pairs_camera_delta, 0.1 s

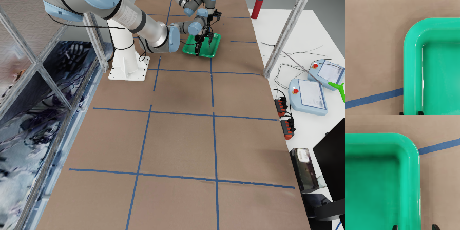R 197 -480 1509, 1 59 81, -32 77 -56, 47. L 296 -716 1686, 2 59 81, -32 77 -55, 22. Camera 982, -2 -59 -81

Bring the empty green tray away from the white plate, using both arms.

R: position x=-1 y=+0 z=+6 rotation rx=+0.2 ry=-0.1 rz=-0.1 grip=-1 | L: position x=+0 y=+0 z=+0 grip=-21
